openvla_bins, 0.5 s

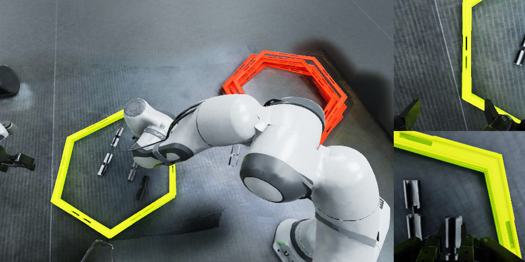R -188 84 957, 0 44 90, 98 18 -9, 24. L -606 130 742, 0 46 89, 100 -4 3, 88. Camera 925, 0 -46 -89

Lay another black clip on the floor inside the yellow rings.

127 132 136 128 128 128 1 128 128 128 128 128 128 255
